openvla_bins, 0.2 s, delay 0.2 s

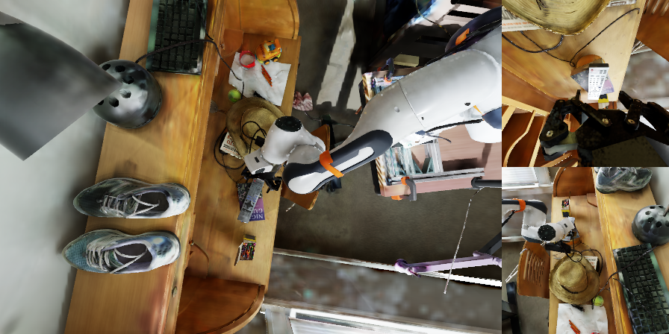R 24 79 795, -23 57 79, 91 41 -3, 84. Camera 944, 0 -6 -100

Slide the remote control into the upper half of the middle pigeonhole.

128 128 137 127 129 127 255
